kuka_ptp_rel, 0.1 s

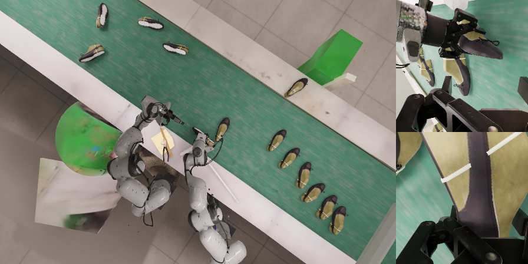R joints 69 64 -27 -78 23 155 -23, 556 278 28, 36 13 -92, -84 47 -26, 73. L joints 64 42 -33 -99 -28 105 48, 550 470 178, 8 -82 -56, 8 57 -82, 89. Camera 496 260 1511, 5 4 -100, 57 -82 -1

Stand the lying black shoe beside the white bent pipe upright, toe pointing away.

R: PTP_REL {A1 0.21, A2 -0.76, A3 -0.73, A4 0.25, A5 -0.12, A6 -1.71, A7 1.18}
R: GRIP(32.4)
